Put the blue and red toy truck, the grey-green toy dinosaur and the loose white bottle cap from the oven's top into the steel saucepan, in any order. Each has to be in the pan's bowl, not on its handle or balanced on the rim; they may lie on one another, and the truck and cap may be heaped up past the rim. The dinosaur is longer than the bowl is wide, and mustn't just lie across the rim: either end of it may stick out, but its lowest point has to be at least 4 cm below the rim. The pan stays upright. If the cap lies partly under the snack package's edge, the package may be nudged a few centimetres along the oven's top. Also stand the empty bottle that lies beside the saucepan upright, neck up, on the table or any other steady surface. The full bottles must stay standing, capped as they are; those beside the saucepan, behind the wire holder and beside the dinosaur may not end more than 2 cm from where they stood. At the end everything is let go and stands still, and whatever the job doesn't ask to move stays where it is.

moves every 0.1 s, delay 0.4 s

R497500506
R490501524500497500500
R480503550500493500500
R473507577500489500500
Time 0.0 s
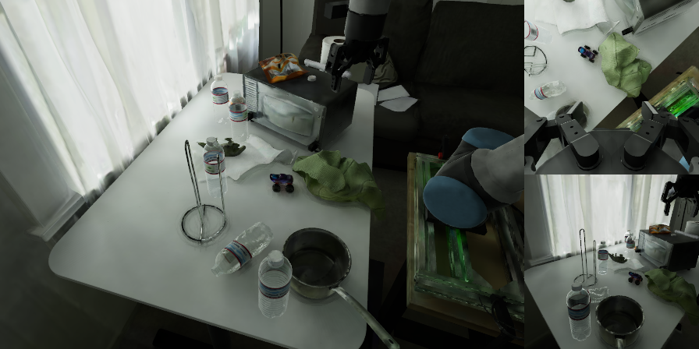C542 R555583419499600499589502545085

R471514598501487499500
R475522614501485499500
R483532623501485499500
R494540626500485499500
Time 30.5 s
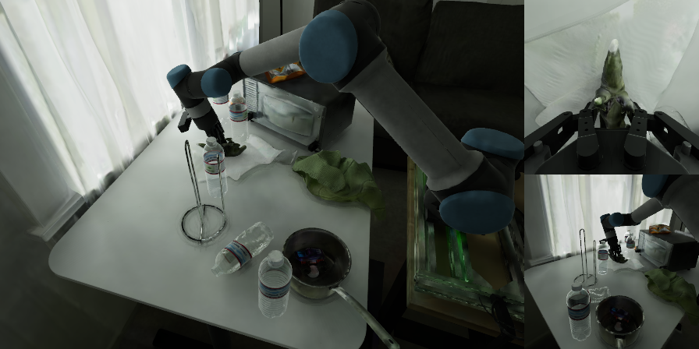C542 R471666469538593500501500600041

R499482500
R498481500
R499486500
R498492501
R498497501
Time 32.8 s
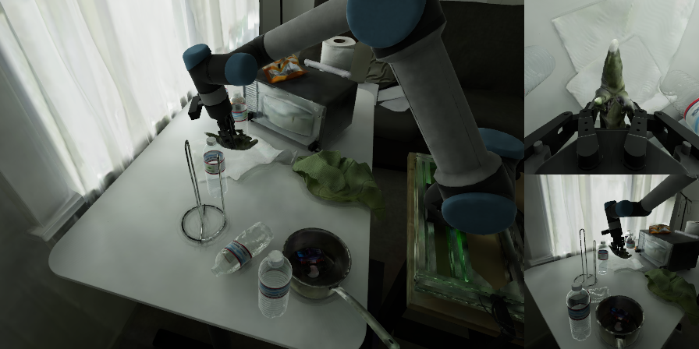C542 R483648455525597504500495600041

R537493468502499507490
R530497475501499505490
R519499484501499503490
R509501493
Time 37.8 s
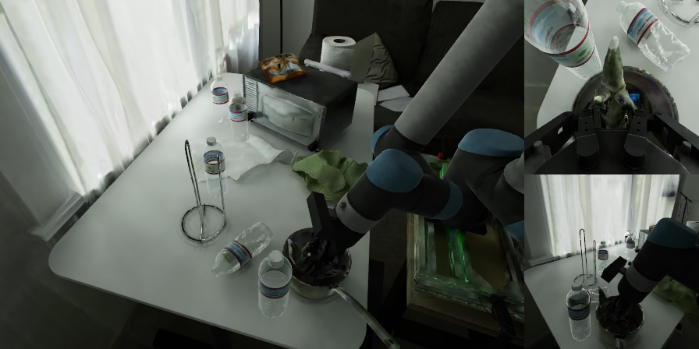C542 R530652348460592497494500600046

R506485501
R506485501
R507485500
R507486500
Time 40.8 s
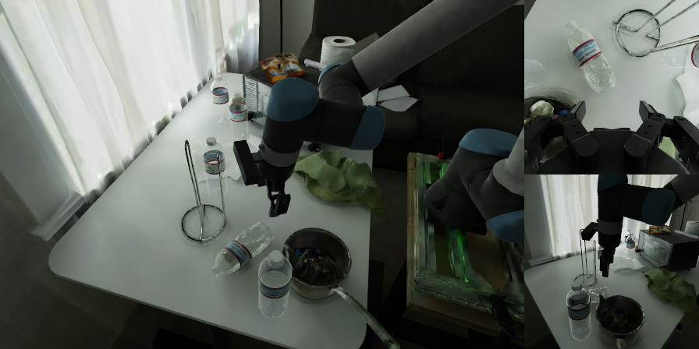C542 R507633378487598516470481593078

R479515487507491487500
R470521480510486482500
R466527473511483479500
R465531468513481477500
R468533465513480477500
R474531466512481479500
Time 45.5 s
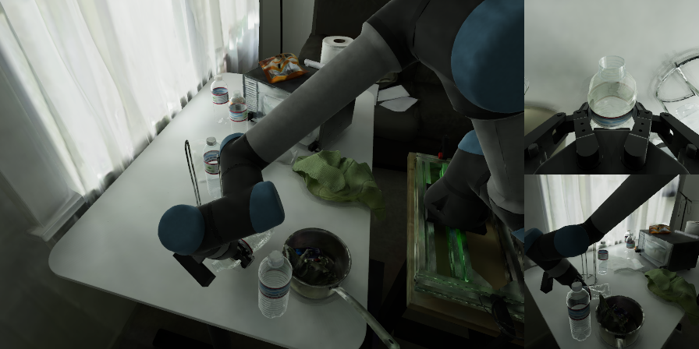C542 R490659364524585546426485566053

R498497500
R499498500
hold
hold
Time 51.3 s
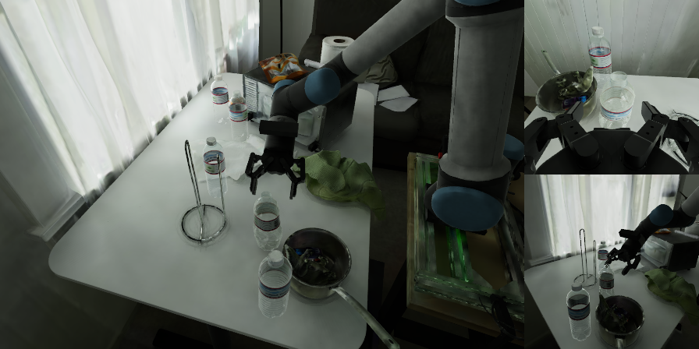C542 R510634382485549414402501518085

R499498501
R499498501
hold
hold
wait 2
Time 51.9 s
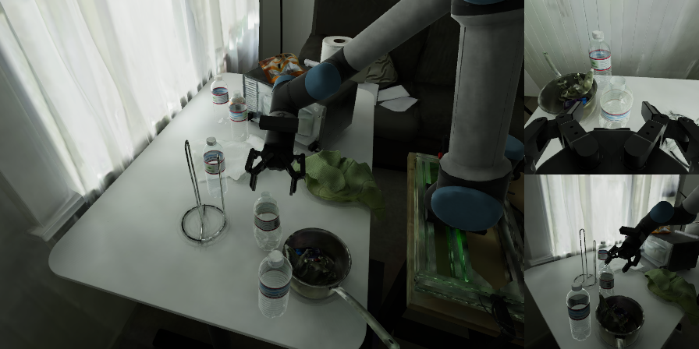C542 R509633382485550415402501518085

hold
hold
hold
hold
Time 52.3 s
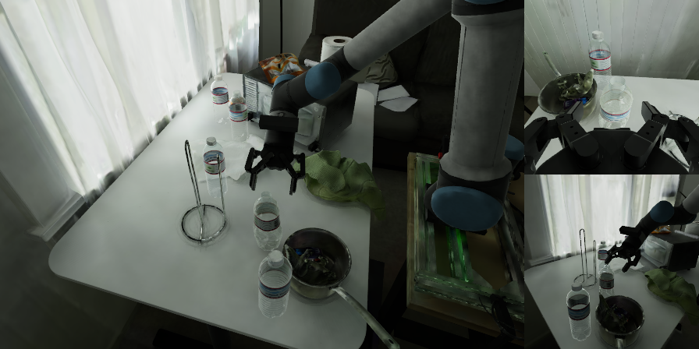C542 R509632383485550415402501518085

hold
hold
hold
hold
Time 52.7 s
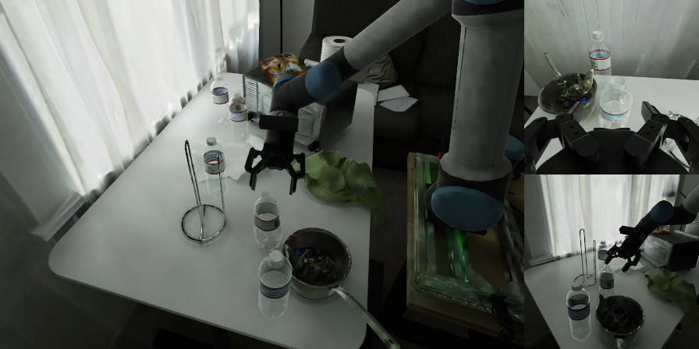C542 R509632383485550415402501518085

hold
hold
hold
hold
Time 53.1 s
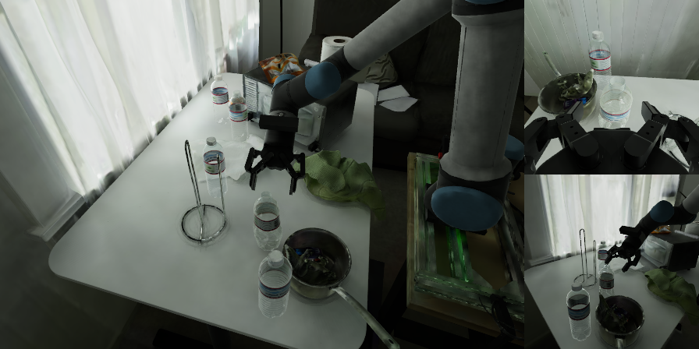C542 R509632383485550415402501518085

done
